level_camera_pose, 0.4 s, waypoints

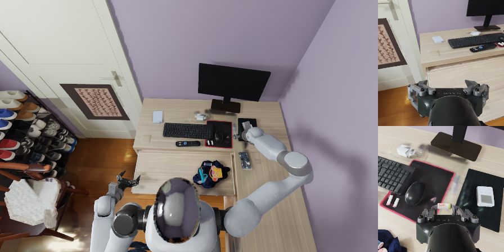R 329 1266 708, -15 87 48, 96 1 29, 39. L -381 1220 415, 21 57 79, 96 2 -28, 102. Camera 1422, -1 85 53, 100 2 0
R582817427485587548596501529039 L405805354521557579596502472102

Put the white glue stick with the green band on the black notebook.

R593819431486587548596500527000
